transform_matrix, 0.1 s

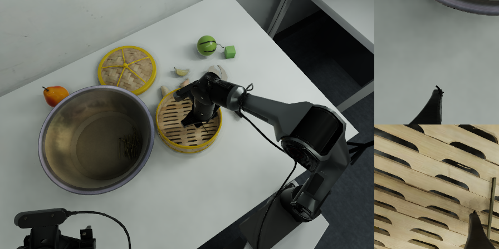R 355 -198 53, -1 0 -100, -1 -100 0, 26. L 251 243 187, 35 -7 -94, -46 -88 -10, 77. Camera 144 1 783, 29 -20 -94, -54 -84 1
right matrix: 1.000 -0.006 -0.014 0.355 -0.006 -1.000 -0.003 -0.198 -0.014 0.003 -1.000 0.053; gripper: 0.026
left matrix: 0.820 -0.456 0.346 0.251 -0.463 -0.884 -0.068 0.243 0.337 -0.104 -0.936 0.187; gripper: 0.077

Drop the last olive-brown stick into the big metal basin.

right matrix: 1.000 -0.006 -0.014 0.355 -0.006 -1.000 -0.004 -0.198 -0.014 0.004 -1.000 0.050
left matrix: 0.820 -0.456 0.345 0.250 -0.463 -0.884 -0.068 0.243 0.336 -0.104 -0.936 0.187; gripper: 0.078
